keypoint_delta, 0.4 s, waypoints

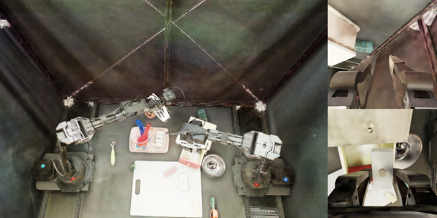R 178 1114 309, 33 93 -18, 88 -37 -31, 36. L 38 1079 527, 53 79 32, -52 0 85, 20. Camera 1253, 1 90 44, 100 -2 0

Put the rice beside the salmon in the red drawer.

R500510498513496495492504503 L500500500498500504503500496
